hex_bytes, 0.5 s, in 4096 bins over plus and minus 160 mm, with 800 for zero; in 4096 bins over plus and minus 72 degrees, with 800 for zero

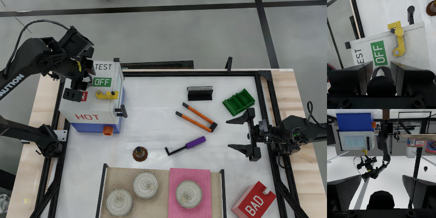R 224 828 304, -100 -2 3, -3 -2 -100, 80. L -249 741 471, 29 92 28, -23 34 -91, 29. Camera 1034, -1 90 43, 100 1 0

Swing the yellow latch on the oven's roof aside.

800800800800800800000A7790C8A279B8789DFA3C
